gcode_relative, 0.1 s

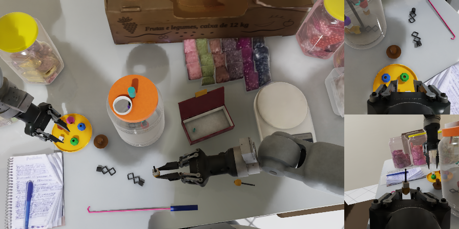R 246 59 113, 7 97 -23, 97 -12 -20, 17. L 402 302 57, -24 -35 -91, -83 55 1, 34. Camera 100 53 980, 32 -6 -95, -17 -99 0

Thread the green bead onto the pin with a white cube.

T1 G91 G1 X0.0 Y0.0 Z0.0 A0.0 B0.0 C0.0 S1.8
T2 G91 G1 X-0.1 Y0.7 Z0.0 A0.0 B0.0 C0.0 S34.9
